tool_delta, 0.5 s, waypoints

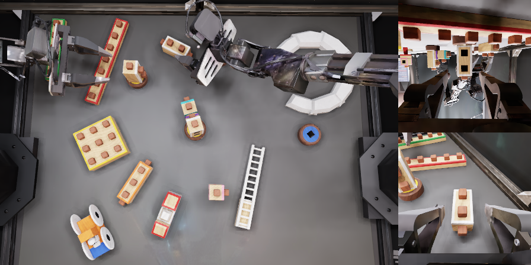R -34 665 302, -77 48 41, 47 -1 88, 55. L -206 634 240, 96 27 -4, 5 -1 100, 50. Camera 712, 0 99 14, 100 0 0

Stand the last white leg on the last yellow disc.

R489499519500498500501 L500500500500500500501
